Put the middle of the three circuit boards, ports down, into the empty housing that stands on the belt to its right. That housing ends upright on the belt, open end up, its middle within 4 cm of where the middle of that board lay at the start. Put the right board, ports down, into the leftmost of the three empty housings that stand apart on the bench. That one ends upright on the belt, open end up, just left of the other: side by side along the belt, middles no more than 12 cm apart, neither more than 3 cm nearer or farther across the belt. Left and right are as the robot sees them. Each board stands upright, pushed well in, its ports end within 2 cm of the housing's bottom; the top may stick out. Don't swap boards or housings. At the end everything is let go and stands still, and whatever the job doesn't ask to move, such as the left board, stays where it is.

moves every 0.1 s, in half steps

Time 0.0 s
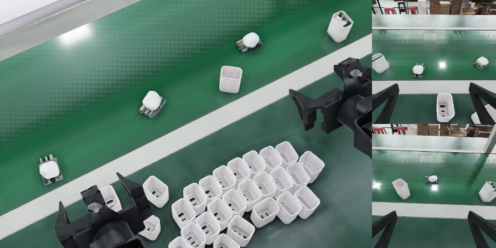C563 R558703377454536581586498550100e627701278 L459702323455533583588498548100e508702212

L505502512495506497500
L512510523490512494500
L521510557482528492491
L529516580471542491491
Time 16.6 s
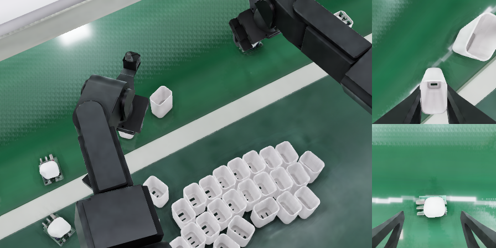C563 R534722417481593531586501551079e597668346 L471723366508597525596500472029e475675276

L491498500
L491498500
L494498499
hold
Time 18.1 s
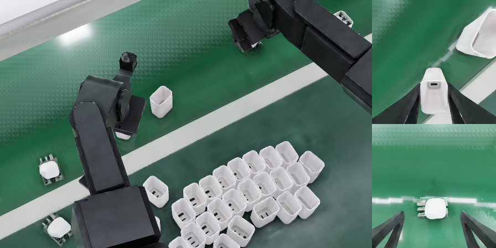C563 R534723417480593531585501552079e597668346 L469723365507597525596500473046e474674276

R502534501499494497500 L503488502501500498521
R501534503499496497500 L502476501
R495522502 L494448494504494500500
R490512497 L491428488507488499500
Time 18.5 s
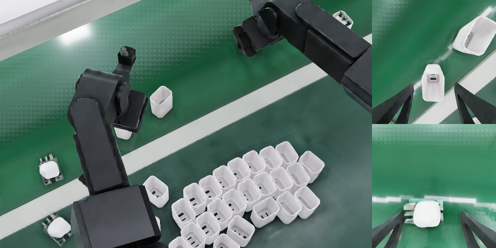C563 R536729418480593531585501553079e597668346 L469718365507597523597499474057e475674276

R486502497 L472438452522466498500
R484498496 L456472407529444498500e519586375
R481496496 L446506371530438500500e528594346
R481494496 L445504373531438506500
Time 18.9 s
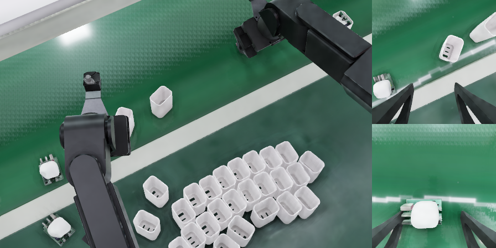C563 R537729419481593530585500553079e597668347 L460712347495591542599499514057e480689254

R481494496500496500460 L449492387533438511500
R480494496500496500460 L457492392530440512500
R484496496500498500475 L464506395525444512505
R488500493500498500492 L471514404522450510505
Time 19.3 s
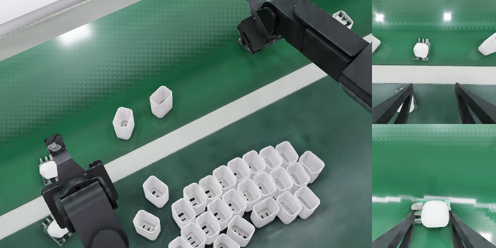C563 R535729419480593530584500554048e596667347 L450712327466579551584501554060e494699234

R494490494500498500492 L475518417516458509500
R500480496500500500492 L475518426513462510500
R522472473 L483522445509470509500
R548474451502502501490 L490530453504478505500
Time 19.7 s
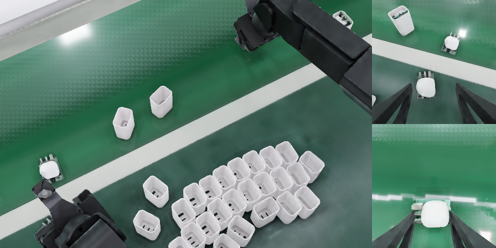C563 R533724416480594529584501554048e597668346 L445715316450571549570500572062e504702226

R579492427503504502490 L495528472500488500500e512502479
R599496417503508499490 L497526480497494498500e500500484
R589488419504504500490 L499518490
R573482426507502504490 L502516492
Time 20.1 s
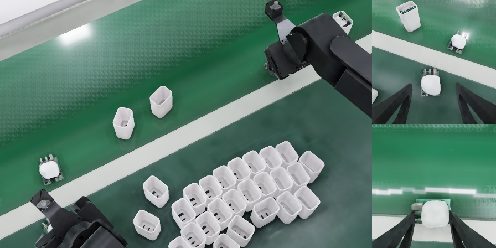C563 R549723398481594529586501551048e617681333 L444717313446570547565499576062e506702224

R569486438505504503490 L501516489
R572498441 L501516489
R564504451504504497490 L501516489
R558506457504504497490 L500514491
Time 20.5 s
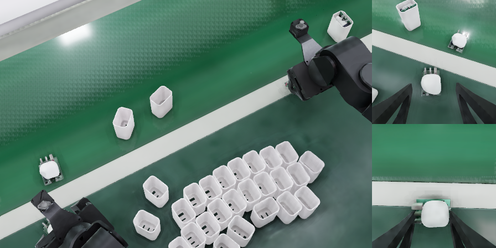C563 R558723386481593530587502550048e628686324 L444717313447570547565499576062e506702224

R548512467 L501510494
R542516478e545494484 L499504497
R533516491e534490496 Le490498492
R526514494 Le489498491
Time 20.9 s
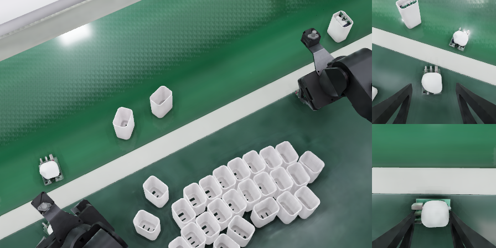C563 R562725383481593532587501549048e634686321 L444718312447571546565499576062e505702223

R517514494
R518514492
R518512492
R518512492
R518512492
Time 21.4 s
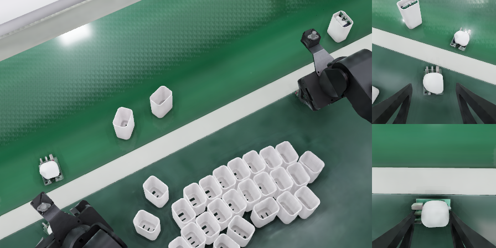C563 R562725383481593532587501549048e634686321 L444718312447571546565500576062e504702223

R517512494
R515506497
R509500500
hold
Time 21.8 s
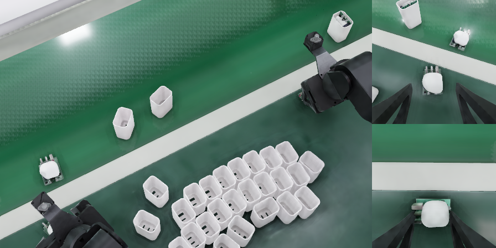C563 R564726382482593532587500549048e635686321 L444718312447571546565500576062e504702223

hold
hold
hold
R502500501500502500525 L501508498
R500500500500502500525 L499518497501498503500
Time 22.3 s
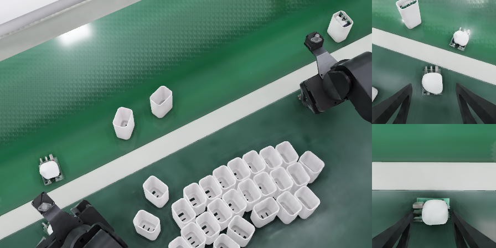C563 R564726382482593532588500548061e635686321 L444719312446570547565500576062e505702223

R500488500500500500518 L500532496
R498474499 L501540494498498499500
R499448506505486503500 L502536497
R499428513509474505500e541456537 L504530497
